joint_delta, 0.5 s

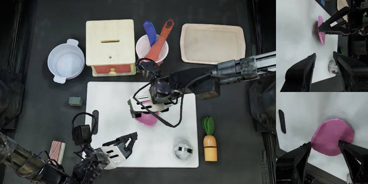R joints 1 13 23 10 32 69, -41 -22 49, -11 36 -93, 25 -89 -38, 54. L joints -38 27 12 -115 -70 -12, -120 12 82, 65 -55 -53, 14 -60 79, 35. Camera -192 -12 826, 27 1 -96, 1 -100 0

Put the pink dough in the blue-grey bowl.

R469445617690361302495 L500500500500500500499
